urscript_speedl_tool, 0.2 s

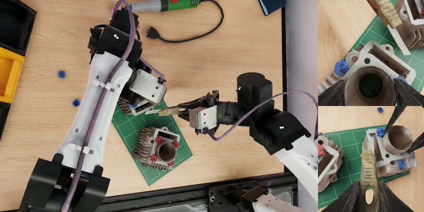R 272 580 -6, -71 70 6, -17 -25 95, 23. L 164 612 44, 58 75 -31, -46 -2 -89, 54. Camera 714, 33 94 1, 94 -33 0

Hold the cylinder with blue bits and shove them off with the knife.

speedl(in_tool([0.001, -0.002, 0.005, 0.02, 0.00, -0.02]), a=5) # right
rq_move(221) # right
speedl(in_tool([0.000, 0.000, 0.000, -0.07, 0.00, 0.08]), a=5) # left
rq_move(138) # left
